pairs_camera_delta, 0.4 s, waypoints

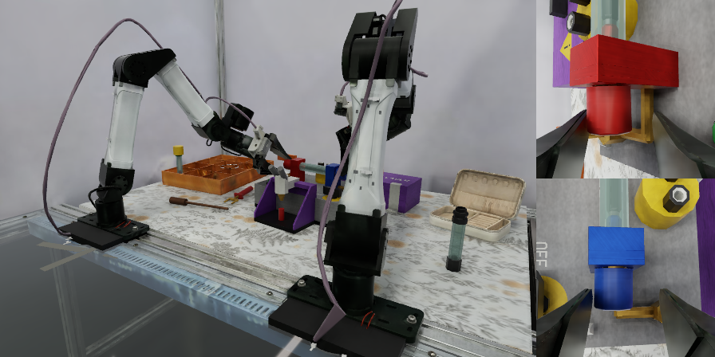R 205 -31 938, -57 38 73, 66 -33 68, 51. L 53 -36 1061, 92 39 -9, -40 89 -22, 47. Camera 350, -1 -97 -26

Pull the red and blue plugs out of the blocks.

R: position x=-3 y=+17 z=+4 rotation rx=-1.3 ry=+0.2 rz=-0.6 grip=+1 | L: position x=+7 y=-7 z=+0 rotation rx=-0.4 ry=+0.1 rz=-0.8 grip=+2
